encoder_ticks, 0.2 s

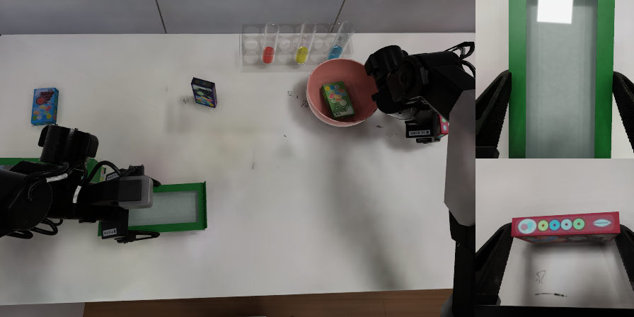R joints 8 145 -118 62 -52 110, 453 -403 36, 10 -78 -62, -96 8 -25, 86. L joints -14 105 -56 27 -35 69, 272 165 63, 1 -62 -79, -100 -4 2, 86. Camera 183 14 622, 30 -1 -95, -2 -100 0
2134,3699,707,2748,1458,3299,86,1892,3240,1407,2353,1646,2838,86

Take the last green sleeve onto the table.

2134,3699,707,2748,1458,3299,81,1891,3280,1456,2288,1634,2879,82
